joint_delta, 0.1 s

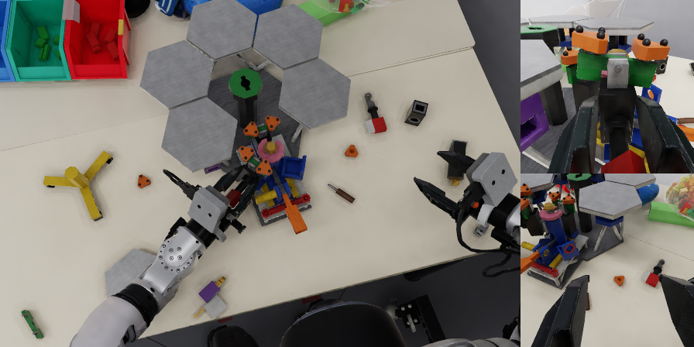R joints 0 -56 -50 -31 50 67 45, 264 -227 206, 78 51 -37, 55 -84 0, 52. L joints -58 61 -82 -2 -69 -31 -4, 337 34 127, 63 -77 -2, -77 -63 0, 26. Camera 83 70 929, 30 -7 -95, -22 -98 0

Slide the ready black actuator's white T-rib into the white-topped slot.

R500500500500500500500499 L498501502501505491495474
